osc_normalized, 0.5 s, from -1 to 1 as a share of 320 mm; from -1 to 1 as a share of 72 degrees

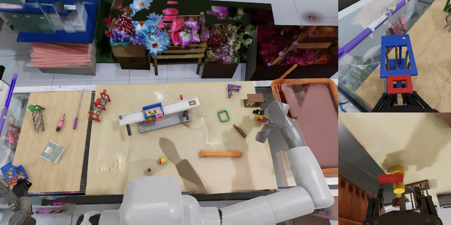R 479 -523 57, 36 -12 -92, 34 94 1, 55. L 194 657 38, 69 51 -52, 60 -80 0, 8. Camera 41 -40 1125, 40 -1 -92, -3 -100 -1

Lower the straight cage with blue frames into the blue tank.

[0.000, 0.000, 0.000, 0.000, 0.000, 0.000, -0.52, -0.001, 0.002, 0.170, 0.004, 0.000, 0.000, 1.00]
